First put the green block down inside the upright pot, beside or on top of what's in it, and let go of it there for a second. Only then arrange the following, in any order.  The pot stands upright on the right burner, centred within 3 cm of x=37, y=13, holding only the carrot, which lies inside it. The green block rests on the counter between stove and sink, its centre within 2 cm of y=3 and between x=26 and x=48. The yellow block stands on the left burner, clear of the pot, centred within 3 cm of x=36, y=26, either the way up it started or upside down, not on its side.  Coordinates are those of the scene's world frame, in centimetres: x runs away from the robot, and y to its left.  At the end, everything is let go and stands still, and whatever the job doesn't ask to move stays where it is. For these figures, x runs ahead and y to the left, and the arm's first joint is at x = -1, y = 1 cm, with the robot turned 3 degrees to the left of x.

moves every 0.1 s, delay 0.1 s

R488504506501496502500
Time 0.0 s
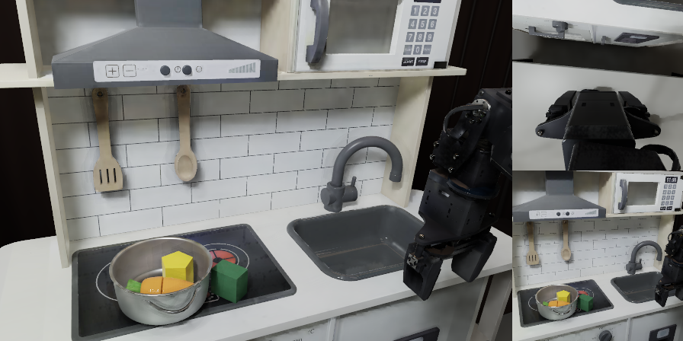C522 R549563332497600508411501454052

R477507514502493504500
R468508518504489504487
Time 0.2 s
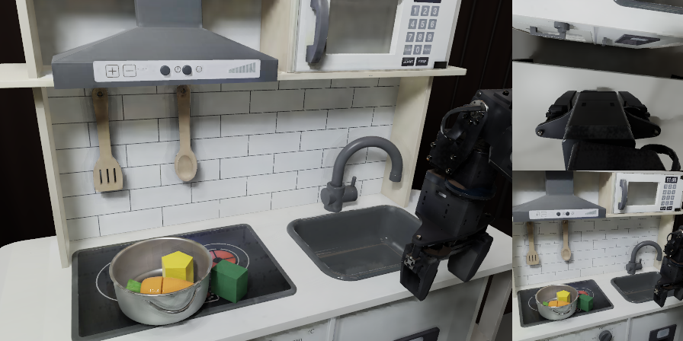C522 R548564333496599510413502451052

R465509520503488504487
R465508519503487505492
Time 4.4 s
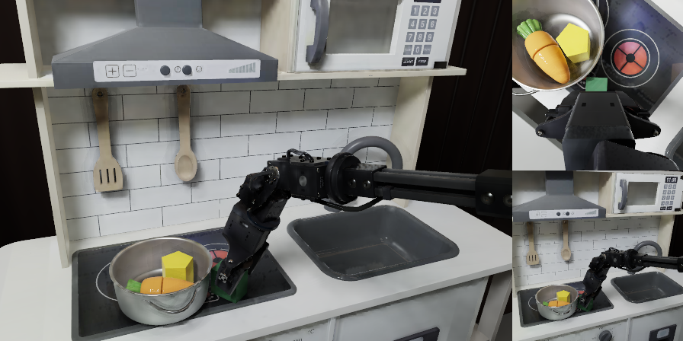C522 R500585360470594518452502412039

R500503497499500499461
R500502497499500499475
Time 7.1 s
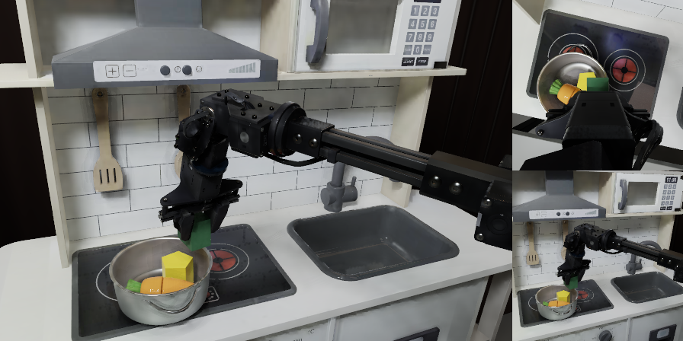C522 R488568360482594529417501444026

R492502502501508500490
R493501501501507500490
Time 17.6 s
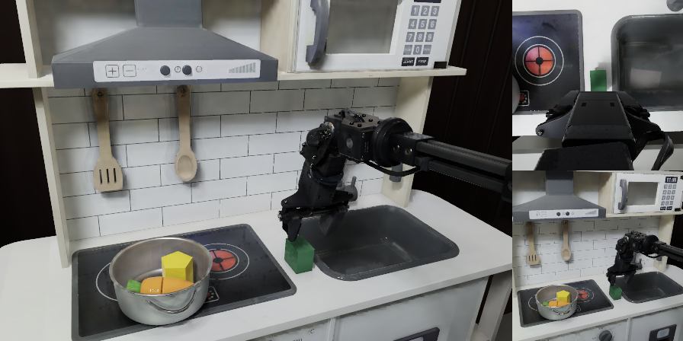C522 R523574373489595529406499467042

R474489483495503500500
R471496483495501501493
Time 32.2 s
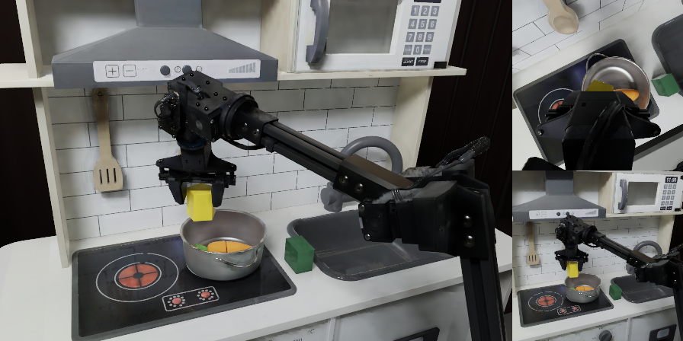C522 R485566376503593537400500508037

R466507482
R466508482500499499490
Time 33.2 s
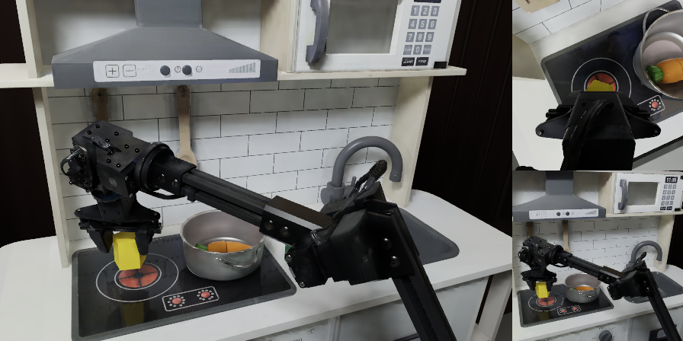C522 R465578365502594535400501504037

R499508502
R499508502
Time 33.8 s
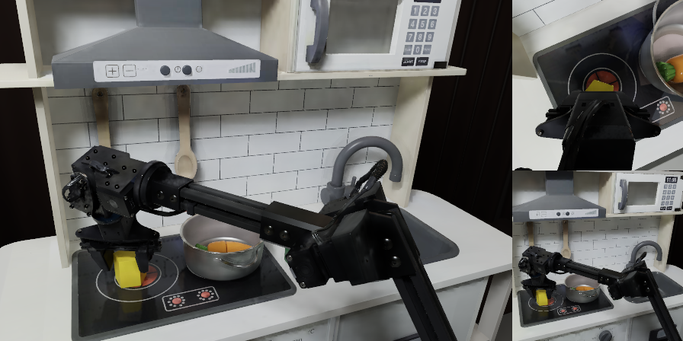C522 R465584365503593536400502504037

R500499502502501501515
R500499502501501501515
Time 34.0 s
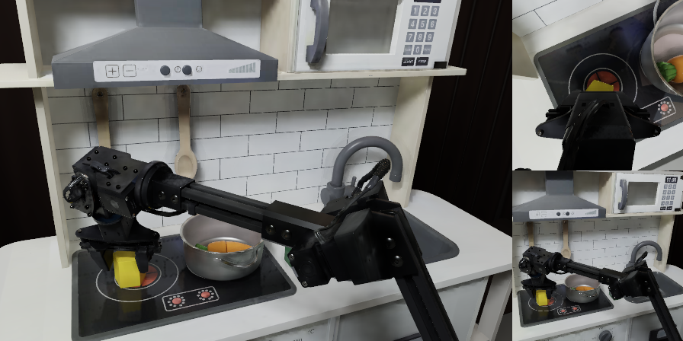C522 R465584365502593536400501504038

R499499502501501501513
hold
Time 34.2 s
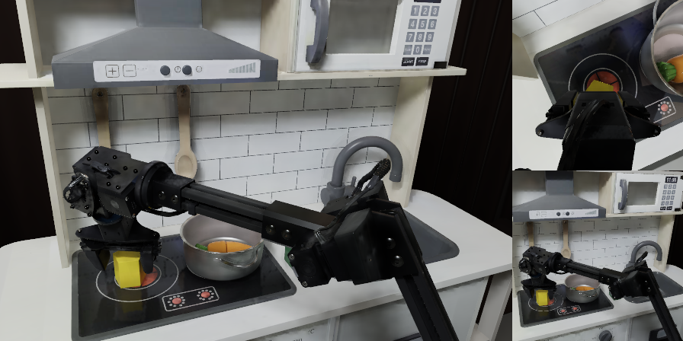C522 R465584365502593536400501504050

hold
hold
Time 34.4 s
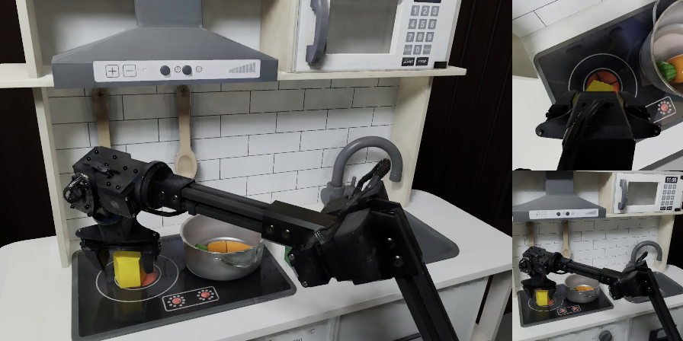C522 R465584365502593536400501504051

hold
hold
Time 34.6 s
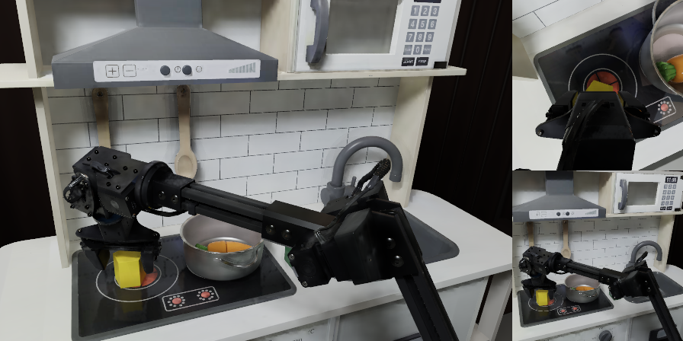C522 R465584365502593536400501505051

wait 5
R501490496
R501479493500499499500
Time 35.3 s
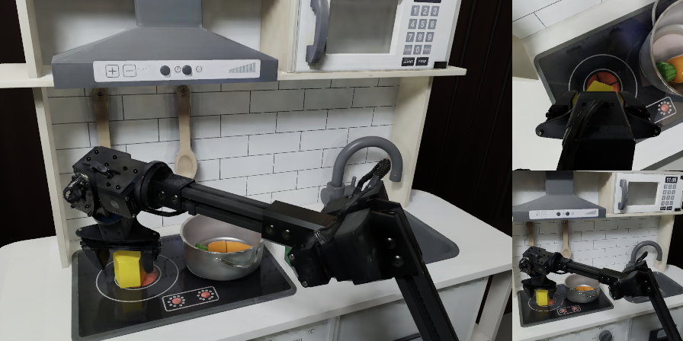C522 R465584365502593537400500505051

R500473490
R499471487499500498500
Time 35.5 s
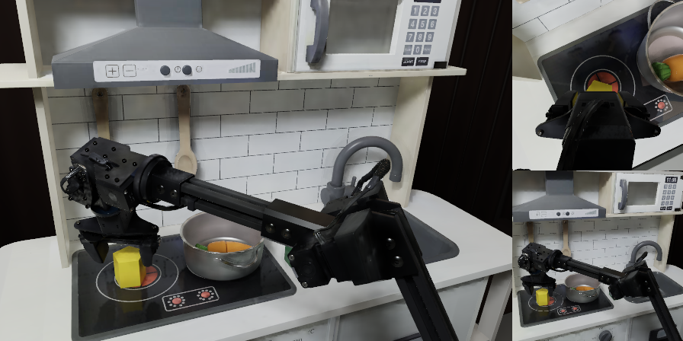C522 R465580365502593537400500506051

R500476488
R499481491
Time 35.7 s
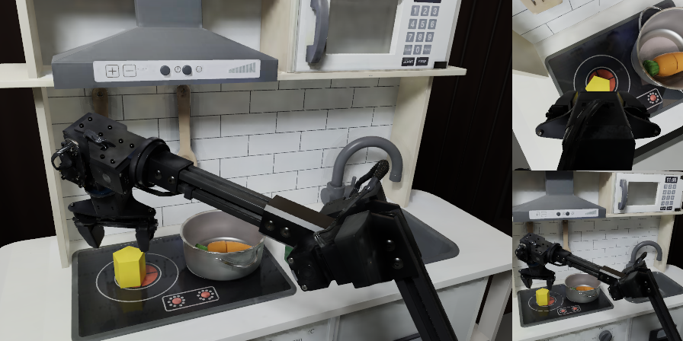C522 R465573362502593537400499507051

R501492495
R501499498
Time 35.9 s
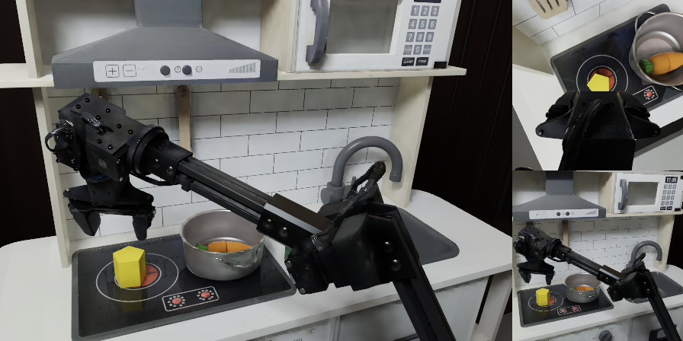C522 R464569361501593538400498507051

R501503498499499497500
R501503498499499497500
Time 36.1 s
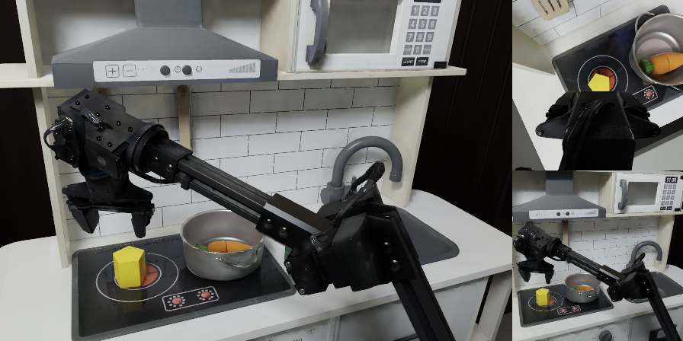C522 R464569361501593538400498507051

R501502498
R501502498
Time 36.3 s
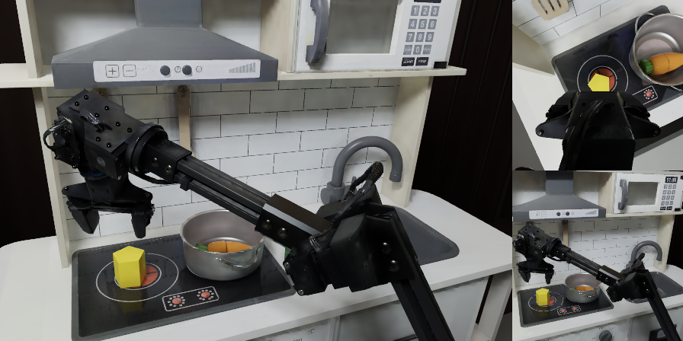C522 R464569361501593538400499507051

hold
hold
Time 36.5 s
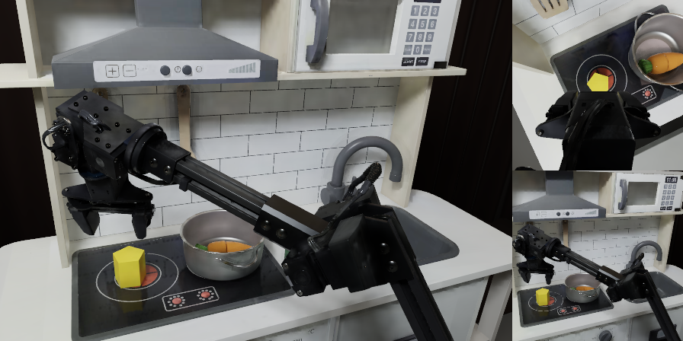C522 R465569361502593537400500506051

hold
hold
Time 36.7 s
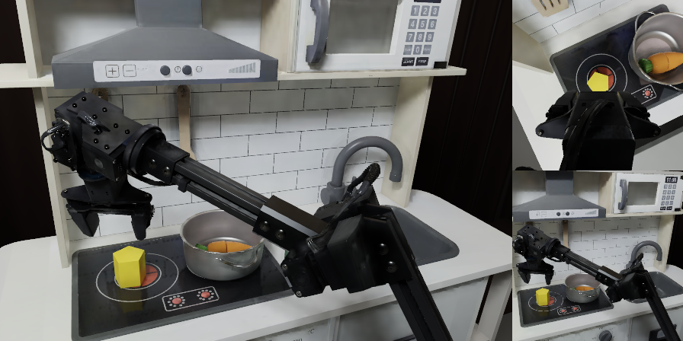C522 R465569360503593537400500506051

hold
hold
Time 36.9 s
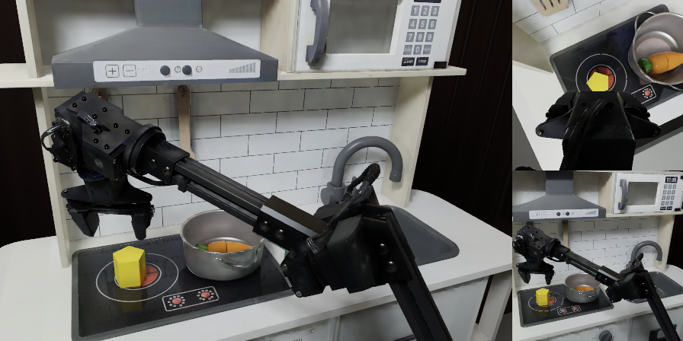C522 R465569360503593537400501506051

hold
hold
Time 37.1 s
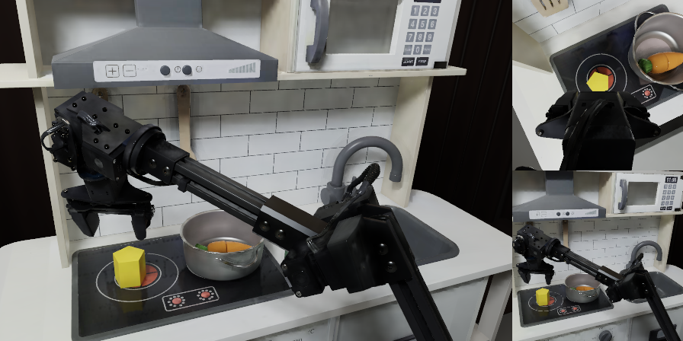C522 R465569360503593537400501506051

hold
hold
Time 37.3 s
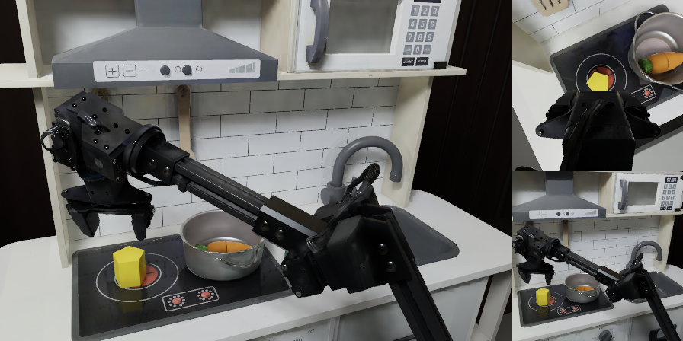C522 R465569360503593537400501506051

hold
hold
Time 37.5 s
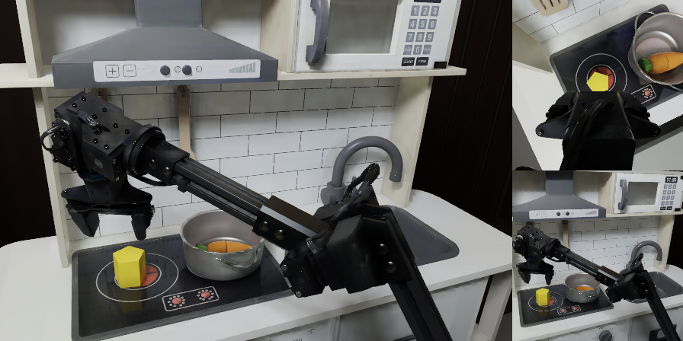C522 R465569360503593537400501506051

hold
hold
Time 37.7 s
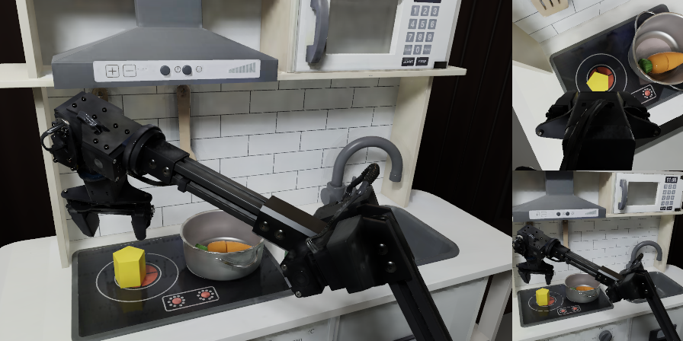C522 R465569360503593537400501506051

done
